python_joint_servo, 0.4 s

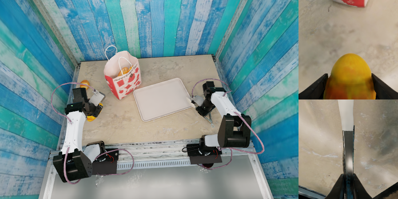R joints -4 77 49 -62 0 -39, 203 -318 73, 0 1 -100, 57 -82 -1, 9. L joints 9 59 48 -52 10 41, 249 311 151, 48 -11 -87, -52 -83 -19, 45. Camera -190 11 980, 49 -1 -87, -5 -100 -2
right.servo_j([-0.078, 1.347, 0.855, -1.087, -0.005, -0.684])
right.gripper.move(0.009)
left.servo_j([0.151, 1.028, 0.846, -0.903, 0.174, 0.713])
left.gripper.move(0.045)

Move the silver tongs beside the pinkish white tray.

right.servo_j([-0.273, 1.457, 0.870, -0.955, -0.001, -0.530])
right.gripper.move(0.000)
left.servo_j([-0.557, 1.089, 0.838, -0.798, -0.115, 0.092])
left.gripper.move(0.000)
